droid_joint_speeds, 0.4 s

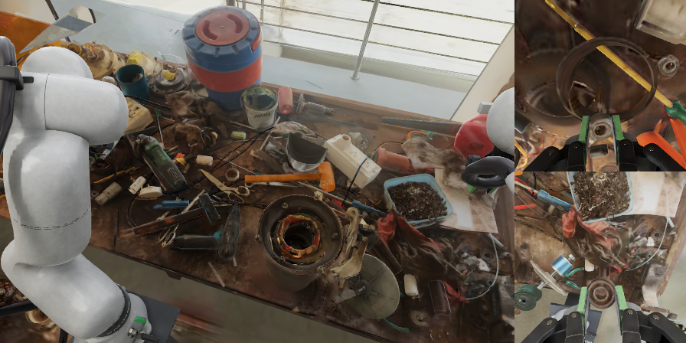R joints 22 -25 -25 -128 -10 105 -12, 434 -404 367, 1 1 -100, 27 -96 -1, 34. L joints -16 24 49 -135 -23 155 142, 415 683 64, -1 18 -98, -100 0 1, 29. Camera -84 -62 975, 55 17 -81, 29 -96 0

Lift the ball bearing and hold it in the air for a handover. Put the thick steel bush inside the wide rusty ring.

[-0.01, 0.00, 0.01, 0.00, 0.00, 0.00, 0.00, 1.00, 0.00, 0.00, 0.00, 0.00, 0.00, 0.00, 0.00, 1.00]
